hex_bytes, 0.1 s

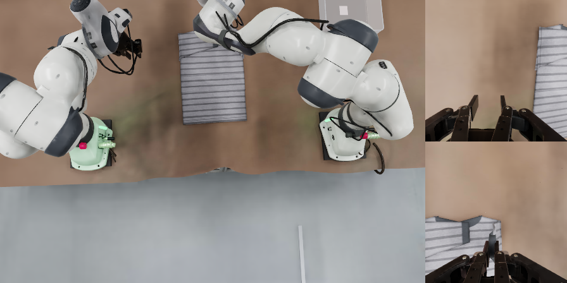R 45 1121 698, 28 94 20, 95 -30 6, 11. L -324 1172 569, 21 98 -1, 98 -21 6, 40. Camera 1303, -1 98 18, 100 1 0

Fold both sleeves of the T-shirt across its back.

7FB75E8247B68027F5FF98007F38018128048038BA
